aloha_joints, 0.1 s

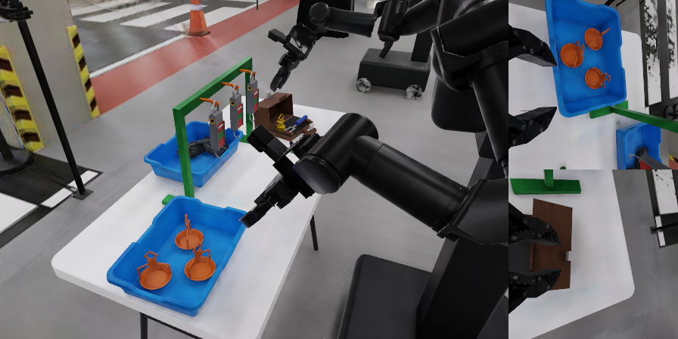R joints -50 -46 33 -65 -86 65 -34, 591 -421 162, 43 -8 -90, -20 -98 -1, 40. L joints 28 46 24 -133 73 62 26, 370 352 162, 60 -6 -80, -9 -100 1, 66. Camera 114 933 721, 32 -76 -57, -92 -39 0
[0.494, 0.805, 0.415, -2.318, 1.279, 1.086, 0.455, 0.63, -0.876, -0.795, 0.583, -1.138, -1.493, 1.129, -0.596, 0.38]

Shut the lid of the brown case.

[0.494, 0.805, 0.415, -2.318, 1.279, 1.086, 0.455, 0.64, -0.910, -0.765, 0.590, -1.089, -1.479, 1.129, -0.602, 0.39]
